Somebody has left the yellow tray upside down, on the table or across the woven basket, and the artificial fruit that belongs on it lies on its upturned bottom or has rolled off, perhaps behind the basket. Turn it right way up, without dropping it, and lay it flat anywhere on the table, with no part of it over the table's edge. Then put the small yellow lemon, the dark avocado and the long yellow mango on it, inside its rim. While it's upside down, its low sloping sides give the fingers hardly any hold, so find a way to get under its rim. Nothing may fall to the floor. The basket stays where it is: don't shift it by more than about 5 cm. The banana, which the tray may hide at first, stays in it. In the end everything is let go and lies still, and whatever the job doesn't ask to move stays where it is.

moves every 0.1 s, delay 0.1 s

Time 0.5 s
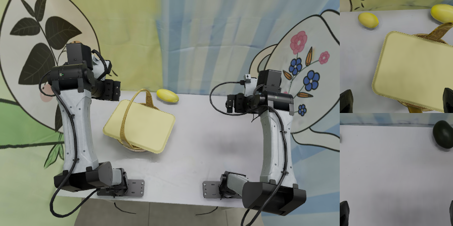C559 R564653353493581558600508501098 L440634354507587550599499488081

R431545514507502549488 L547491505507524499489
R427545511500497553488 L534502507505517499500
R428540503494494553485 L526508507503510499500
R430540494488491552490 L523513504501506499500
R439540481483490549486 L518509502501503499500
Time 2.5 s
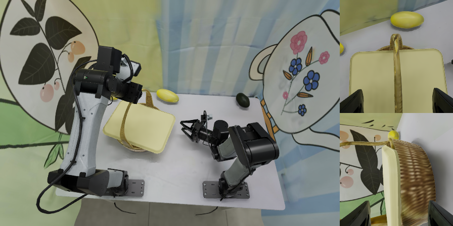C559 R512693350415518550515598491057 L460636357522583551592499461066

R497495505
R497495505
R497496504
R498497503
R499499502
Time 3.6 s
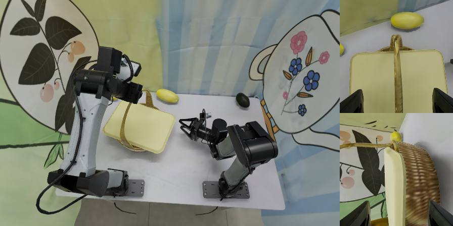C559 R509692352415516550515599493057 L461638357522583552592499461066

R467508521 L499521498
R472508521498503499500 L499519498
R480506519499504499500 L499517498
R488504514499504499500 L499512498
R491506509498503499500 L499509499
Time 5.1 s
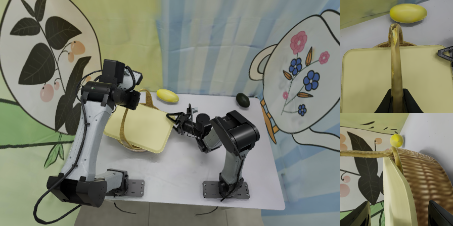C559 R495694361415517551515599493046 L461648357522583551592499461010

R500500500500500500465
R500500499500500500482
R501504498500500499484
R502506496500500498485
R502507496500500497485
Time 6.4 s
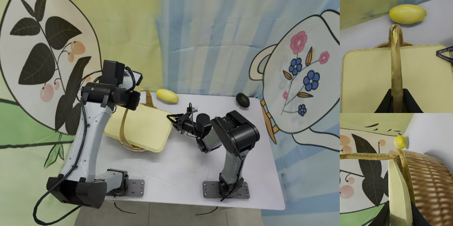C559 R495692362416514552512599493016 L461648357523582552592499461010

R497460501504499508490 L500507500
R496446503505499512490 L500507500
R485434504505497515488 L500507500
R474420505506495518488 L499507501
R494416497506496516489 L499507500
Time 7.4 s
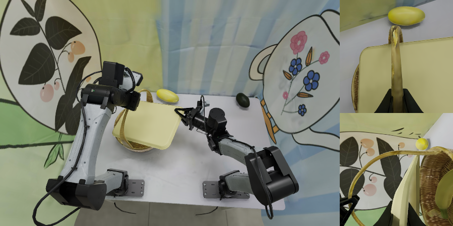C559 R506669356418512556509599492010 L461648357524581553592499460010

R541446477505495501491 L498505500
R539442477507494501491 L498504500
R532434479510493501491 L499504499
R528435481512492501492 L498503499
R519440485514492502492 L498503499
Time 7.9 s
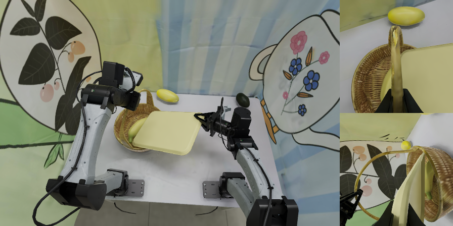C559 R526665347421525556516596479009 L461648357524581553592499460010

R511445489515493502492 L498503499
R503453492513493504492 L498503499
R499456495511494505492 L498503499
R498458496509495506492 L498503499
R498459497507496506492 L498503499
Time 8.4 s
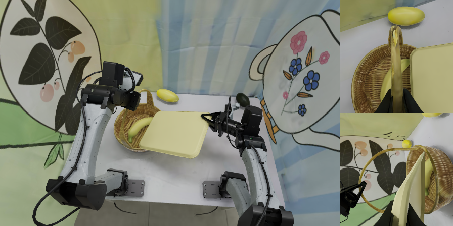C559 R530660345420525555520597485009 L461648357524581553592499460010

R498460497506496506492 L498503499
R498461497506497506492 L498503499
R497468496505497506492 L498503499
R497479496501497506492 L498503499
R498489497498498505492 L498503499
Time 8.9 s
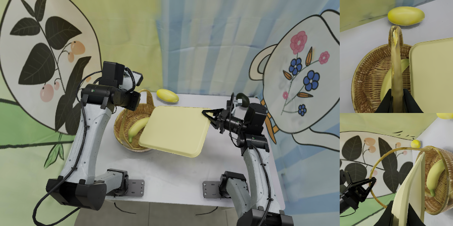C559 R530652344419519555519598494009 L461648357524581553592499460010

R499495499497500503492 L498503499
L498503499
L498503499
L498503499
L498503499
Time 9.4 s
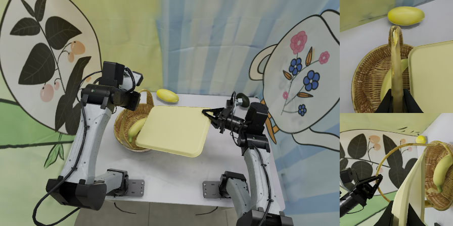C559 R530650344417517553515598491009 L461648357524581553591499460010

L498503499
L498503499
R501491502 L498500499499499501540
R500482502 L498498499499499501540
R501461501502504493492 L499488500500499501534
R503447499503508488492 L501473501504500499509
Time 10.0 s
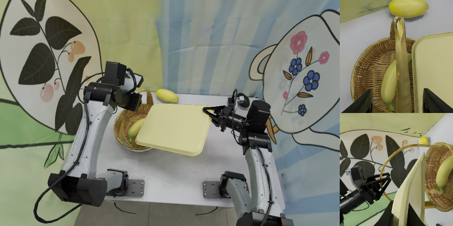C559 R530645344418518554515598491009 L460653357521586547592499461050

R506438498509510477492 L502452503507500498500
R508440498512512467492 L503438505509500498500
R509455501516509458492 L489432514509490496500
R513471508517507452492 L475432523507479495500
R508489510518500449492 L462462542504468493507
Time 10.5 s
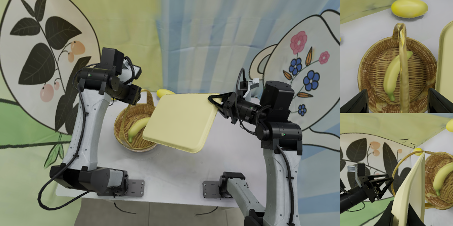C559 R529617337431536563544590496009 L458640358519587545594498465057

R503498508518493448492 L457492557502462493507
R502512509519490448492 L460524552499462494511
R504522511520489449492 L464537545499463496507
R505533512520488449492 L468545529499467498511
R505537510519487449492 L470549524499469500508
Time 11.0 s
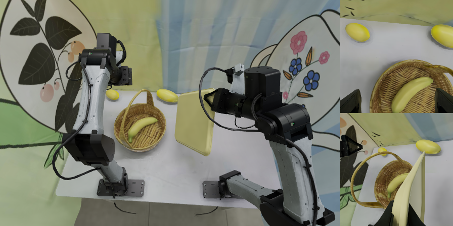C559 R524616336450559563584549521009 L444649379501590544600495506072

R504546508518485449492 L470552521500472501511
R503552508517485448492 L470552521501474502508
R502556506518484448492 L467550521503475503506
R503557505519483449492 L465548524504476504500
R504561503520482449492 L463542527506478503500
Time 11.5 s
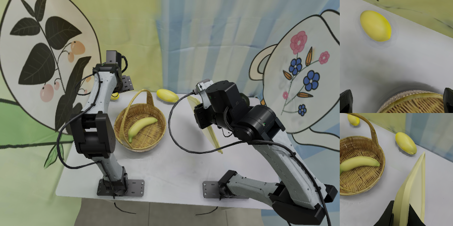C559 R519633335468570564586493550009 L434677388485591539593500536087

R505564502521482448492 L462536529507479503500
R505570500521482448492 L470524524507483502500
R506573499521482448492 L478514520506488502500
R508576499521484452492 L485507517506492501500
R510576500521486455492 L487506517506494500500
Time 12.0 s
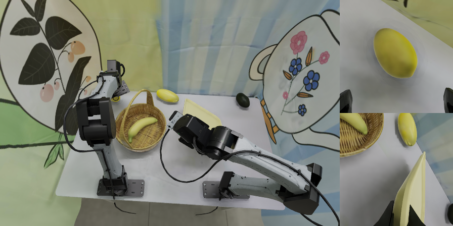C559 R513661333485568571552444565009 L424695396474589536585503553087

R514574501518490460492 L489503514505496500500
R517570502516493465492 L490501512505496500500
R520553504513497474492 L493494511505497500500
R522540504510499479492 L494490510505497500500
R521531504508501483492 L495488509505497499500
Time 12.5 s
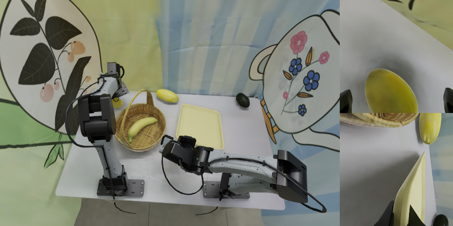C559 R511689332493562578524425561009 L422701399473589536583504555087

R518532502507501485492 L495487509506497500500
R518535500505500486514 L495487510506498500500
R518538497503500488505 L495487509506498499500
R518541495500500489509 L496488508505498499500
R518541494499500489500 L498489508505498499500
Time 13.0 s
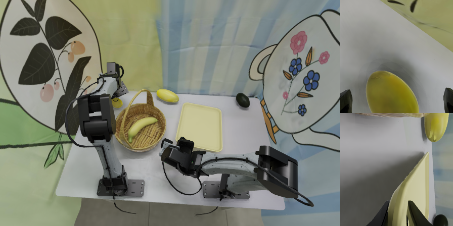C559 R512698333497558582520420557017 L421701399472589536583503556087

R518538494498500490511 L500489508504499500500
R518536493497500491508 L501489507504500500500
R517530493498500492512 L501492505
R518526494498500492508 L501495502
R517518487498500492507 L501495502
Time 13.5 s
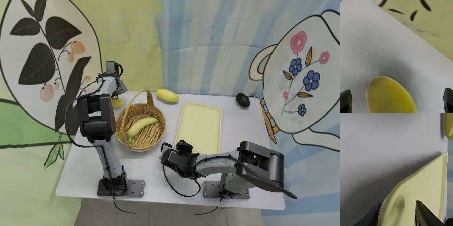C559 R512708333497560580519422560034 L420699401472588538582501557087

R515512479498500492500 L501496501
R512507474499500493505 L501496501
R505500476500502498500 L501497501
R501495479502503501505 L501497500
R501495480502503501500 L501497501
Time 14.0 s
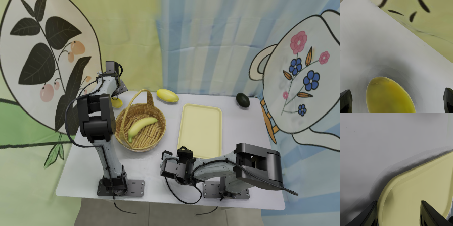C559 R513711323499566575512425565042 L420699401472588539582501557087

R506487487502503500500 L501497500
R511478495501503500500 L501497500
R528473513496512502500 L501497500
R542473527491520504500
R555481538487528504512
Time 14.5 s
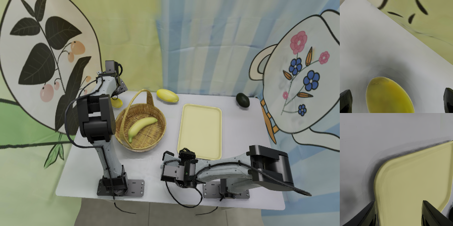C559 R517703321504569572522429567045 L420698401472587540582500557087

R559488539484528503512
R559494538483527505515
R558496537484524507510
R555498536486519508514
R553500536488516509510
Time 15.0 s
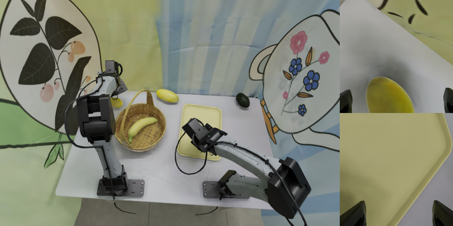C559 R542694340523582553565446554068 L420698401472587540582500557087

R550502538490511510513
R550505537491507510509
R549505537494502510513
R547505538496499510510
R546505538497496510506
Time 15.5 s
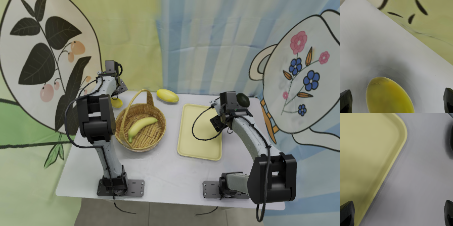C559 R567690359522587545585461535090 L420698401472587540582500557087

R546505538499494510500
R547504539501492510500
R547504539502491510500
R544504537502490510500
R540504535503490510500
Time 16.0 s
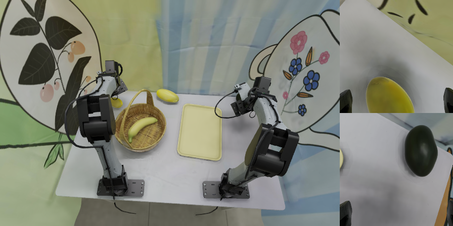C559 R592687377512586550590470530093 L420698401472587540582500557087

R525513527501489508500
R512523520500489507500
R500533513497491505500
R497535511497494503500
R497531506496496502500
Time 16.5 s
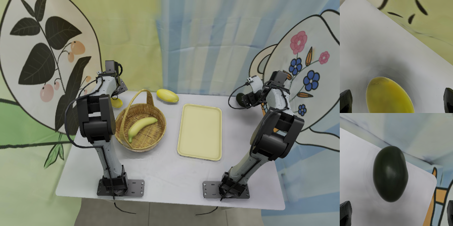C559 R603689389502583556590474535093 L420698401472587540582500557087

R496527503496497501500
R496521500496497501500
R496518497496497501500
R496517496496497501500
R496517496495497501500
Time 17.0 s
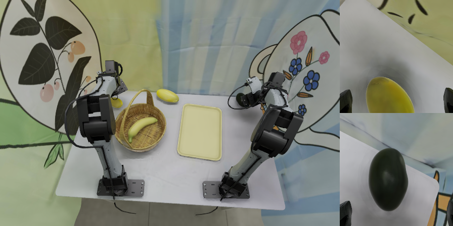C559 R604692391501582557590475535093 L420698401472587540582500557087

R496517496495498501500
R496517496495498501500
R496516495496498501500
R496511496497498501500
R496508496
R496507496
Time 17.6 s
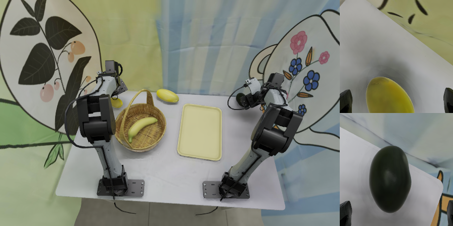C559 R604695391500583555590475537093 L420698401472587540582500557087

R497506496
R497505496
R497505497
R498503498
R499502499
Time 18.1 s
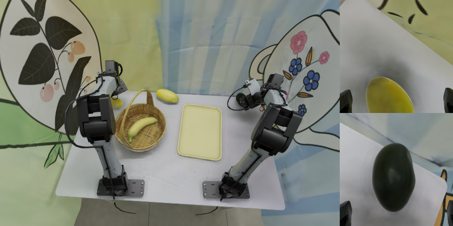C559 R603696391499584554590477538093 L420698401472587540582500557087

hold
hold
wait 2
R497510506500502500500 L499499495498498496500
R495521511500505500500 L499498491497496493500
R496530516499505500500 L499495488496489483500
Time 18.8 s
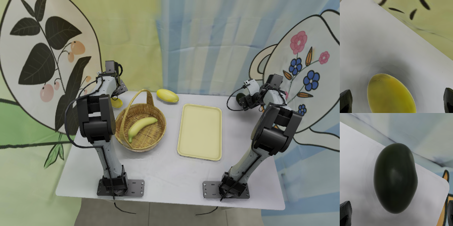C559 R602698392499584554589477538093 L421698399473589537582501557087

R500534516498505500500 L496491488496482474500
R506529516499505499500 L497493489496476468500
R508521515500504498500 L501500490496474464500
R508510514501504497500 L507513493495478467500
R508503515502504497500 L510520496495481470500
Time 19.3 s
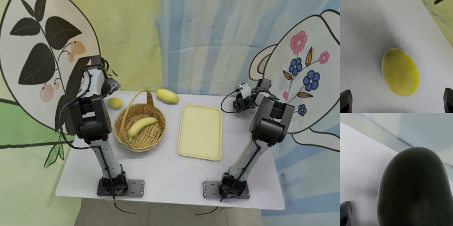C559 R600712396497586551590480538093 L418692391495597524564485575087

R509498515503504497460 L511528503496488479500
R509499513502503497460 L509532507498493487500
R509496509502503497460 L507540509498496493500
R509494507502503497460 L507547506497497495500
R508492505502503497460 L508552500494498495500
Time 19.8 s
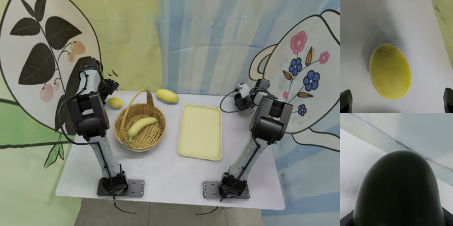C559 R600714398497585552590480538058 L420699394509596525551474582087

R508490504502503497460 L509551497493498495500
R510474505502503497460 L509540496494499496500
R511459507502503497490 L509531495495500496500
R491448491504499497490 L509525495495500497460
R474438478510496496490 L509523495495500497460
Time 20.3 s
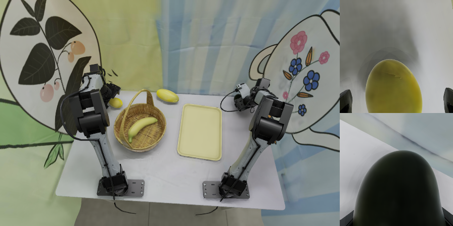C559 R599713396495588548591484539057 L420708395510596524549474583077

R456444461511492496490 L509522495495500497460
R447458453510490497490 L508522494495500497460
R446473449507489498490 L507520494495500497460
R447480447505489498490 L507519494495500497460
R449478449505487498490 L506508493495500497460
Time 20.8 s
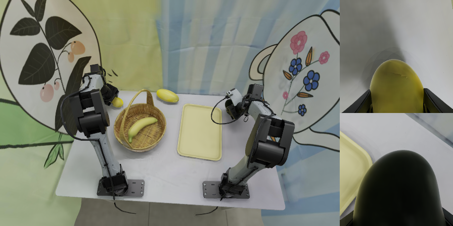C559 R578701376490585551585481548057 L420708396510596524548474584047

R450478448505486497490 L505497493496499497490
R451480447505483497490 L509472499499498497490
R451483446504481497490 L512447506502497498490
R451485446504478497490 L517424521509497500490
R449488446505475498490 L521409530515496502490
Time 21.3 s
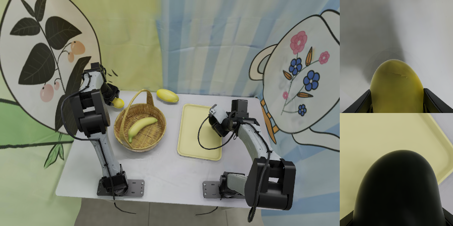C559 R553697351479586546570480569057 L424703393513598517546479586047

R454498450505473499490 L529405528517496502490
R458507455504473500490 L534405525518495502490
R475518473503482500490 L542411521518496502490
R488524489503491500490 L548416517517496502490
R498524500504498500490 L556426511516497502490
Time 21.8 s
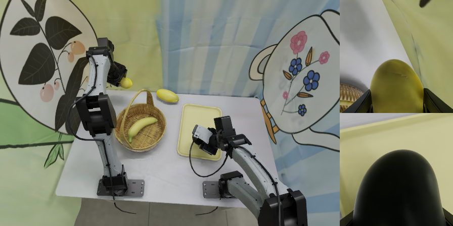C559 R536701333465586538543479588057 L440673403513594533545465582047

R500524501 L561433508516497503490
R500520501 L567449501513498502490
R500517502 L570456498512498502490
R500509503 L570470494510498501490
R501504503 L569479492510498501490
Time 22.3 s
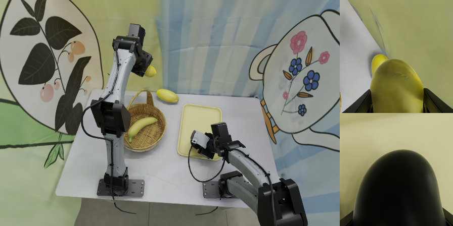C559 R535712332464585538542478588057 L471656405514588546550454573047

R501497504502500500523 L567495490507498500490
R500494505503500500523 L565506485504497500490
R503488502503500501518 L561516482501497500490
R506483498 L558522481500497500490
R510470496504500501500 L554534481496496501490
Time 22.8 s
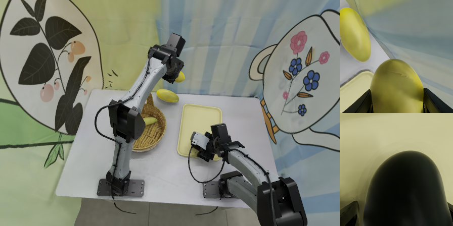C559 R535713330464586536541480589078 L505659398518585549553449568047

R513458498506500501500 L551545481493496501490
R512449502509500502500 L546557481489495502490
R510447505510499502500 L542564480487495502490
R507455508510499502500 L536567479485494502490
R505462509510499501500 L532568477484494502490
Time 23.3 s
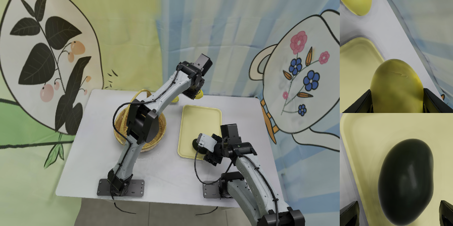C559 R540701323464587534542483589078 L527679387517591538554459574047

R503473509508500501500 L524565479485493501490
R502479510508500501500 L519560482486493501490
R502483510507501501500 L510545489490494500490
R502484509506501501500 L504534496493495499490
R502484509506501501500 L500527499497497499490
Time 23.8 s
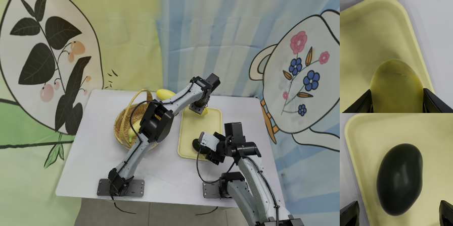C559 R541697323463586535540481590078 L535703379511597522550476583047

R502484509506501500500 L499527499
R501488507505501500500 L496528498
R501493504503501500500 L496525498
R501497502 L494526497497499503490
R501498502 L493527495496499504490
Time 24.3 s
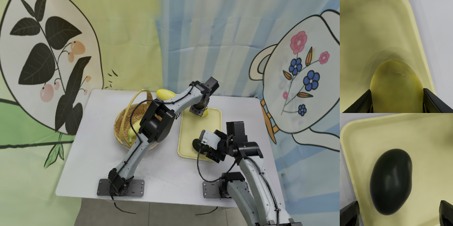C559 R541694325463584539541477588078 L537708380515596523548472583047

L492526495495499504490
L492526495495499504490
L492526495495499504490
L492526495495499504490
L492526495495499504490
L492526494495499504490
L492526495495499504490
L492526495495499504490
L492526495495499504490
L492526495495499504490
L492526494495499504490
L492526495495499504490
L492526495495499504490
R500500500 L500500500500500500490
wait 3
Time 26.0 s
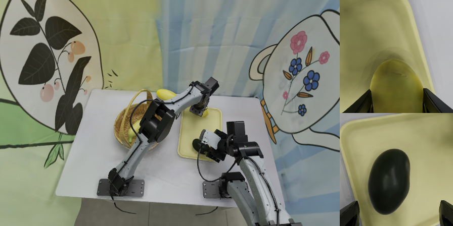C559 R542693326464584540541476588078 L537708380515596524548472583046

L500500500500500500527
L500499500500500500527
L499492498500500500521
L497485497
L496471493
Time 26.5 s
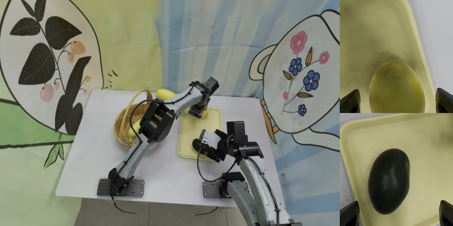C559 R542693326464584540541476588078 L537708380515596523548473583072

L496456492
L493441483503504497500
L489428475505507495500
L478444456506511494500
L468470441505513495500
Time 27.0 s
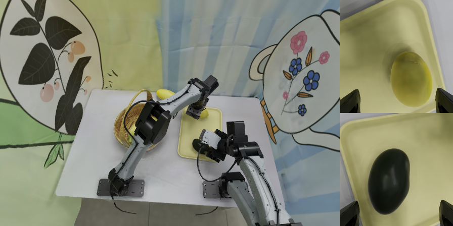C559 R542693326464584540542476588078 L532698372513597520551476583072

L462487432503515497500
L461489431503515497500
L462483435504515496500
L463477437506515495500
R500489504500501501500 L463480438506515495500
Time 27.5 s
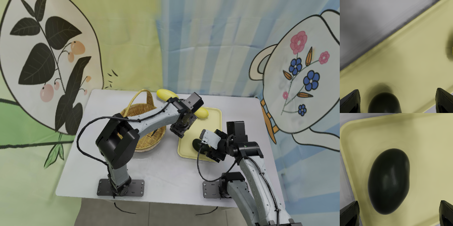C559 R542693326464584540542476588078 L514693345520596520562471573072

R500477508499502502500 L462486438505515496500
R488485529498502506500 L464490442504516498500
R478502547496501509500 L465492445503516499500
R469516554492501511508 L474493459502514500500
R463518552490501512508 L483494472502511499500
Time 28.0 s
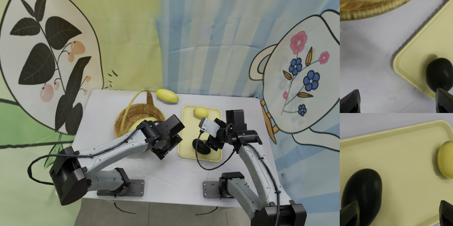C559 R539689340462582543545476586080 L497689320528594520573466559072

R460512553492502513509 L492497486501507500500
R459507555493503513506 L495499492501504501500
R458504555493503513508 L497500496500503501500
R458502556493503513505 L497500497
R459498557494503513500 L496500498
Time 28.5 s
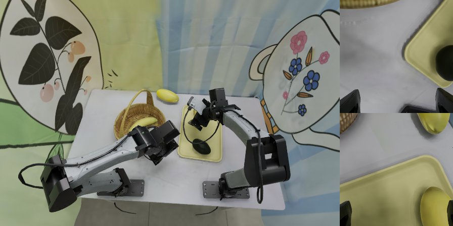C559 R526693367453578540550487586095 L494687315530594519576465554072

R460497557494503513500 L496500498
R462498554495503512500 L497499498
R464499552495502511500 L498499499
R468507536495500509500
R472515522495498507500
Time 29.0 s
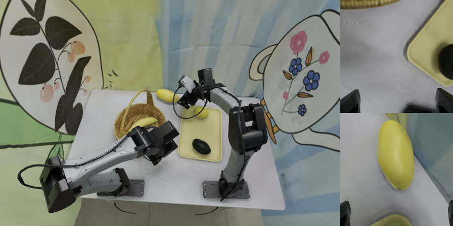C559 R514690394445572542556495583096 L494687315530594518578465552072

R475522509495497505500
R476523505496497504500
R480520501496498503500
R483517500496498502500
R488512498497498502500
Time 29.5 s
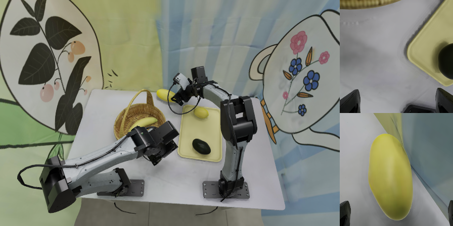C559 R507696400442571540556499583096 L493687315530594518578465552072

R491510498498498501500
R492509497498498501500
R493509496498498501500
R493509496498498501500
R493509496498498501500
R494509496497498501500
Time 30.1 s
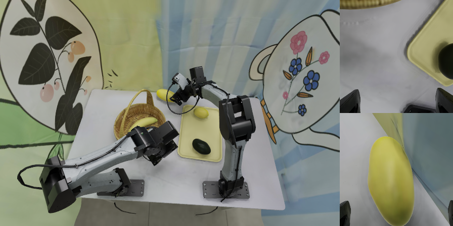C559 R506697401442571540556499583096 L493687315530594518578465552072

R496506496
R498502498
hold
hold
hold
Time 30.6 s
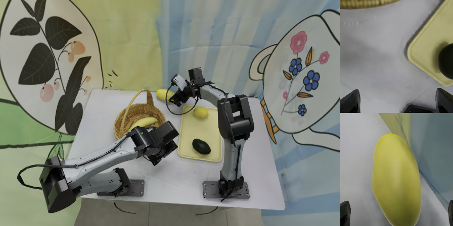C559 R505699400441571538555502584096 L493687315530594518578465552072

hold
R491508503500502499500
R482515506500504499500
R477524510500504499500
R479530513499504498500
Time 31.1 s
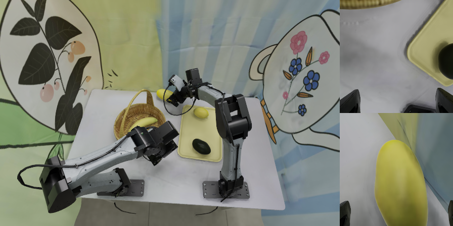C559 R500701401439570538554502584096 L493687315530594518578465552072

R486527516500504498500
R490522516501504498500
R493515514501504498500
R494511512501503498500
R497508510502503498460
